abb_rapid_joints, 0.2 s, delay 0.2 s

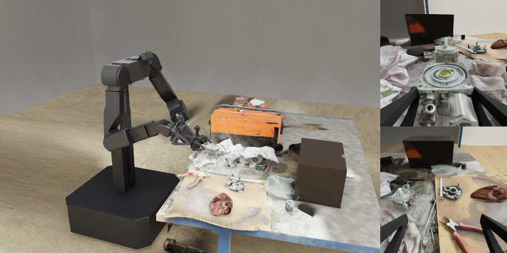R joints 1 6 -2 -114 -6 -1 42, 448 -240 206, 95 -1 -31, -1 -100 0, 99. L joints 24 -19 -72 79 42 34 19, 463 13 65, 91 -42 -5, -42 -91 -1, 70. Camera 985 -1733 855, -32 88 -34, 94 34 0
T_ROB_R: MoveAbsJ [0.6,6.2,-2.2,-114.0,-6.1,-1.0,41.7], vmax, fine, tool0;
T_ROB_R: g_MoveTo 99.3;
T_ROB_L: MoveAbsJ [23.6,-19.4,-71.9,79.3,42.3,33.6,19.4], vmax, fine, tool0;
T_ROB_L: g_MoveTo 69.6;

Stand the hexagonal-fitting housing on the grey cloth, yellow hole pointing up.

T_ROB_L: MoveAbsJ [23.4,-17.9,-71.4,76.2,42.3,32.1,22.9], vmax, fine, tool0;
T_ROB_L: g_MoveTo 28.8;
